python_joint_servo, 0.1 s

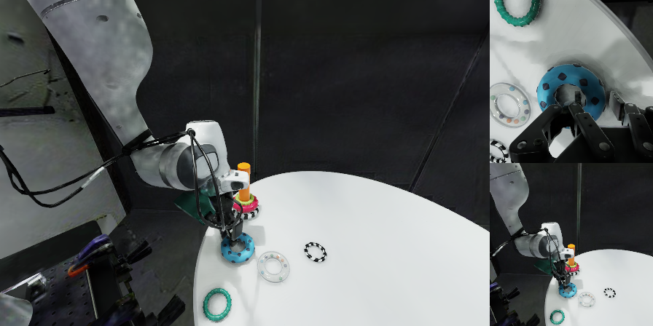R joints -7 25 -6 -138 -34 163 21, 471 -113 19, 0 -20 -98, -1 98 -20, 44. Camera 254 -417 473, 60 64 -48, 72 -69 -1
arm.servo_j([-0.115, 0.443, -0.109, -2.408, -0.592, 2.849, 0.369])
arm.gripper.move(0.044)

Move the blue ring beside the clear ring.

arm.servo_j([-0.112, 0.453, -0.112, -2.397, -0.594, 2.849, 0.379])
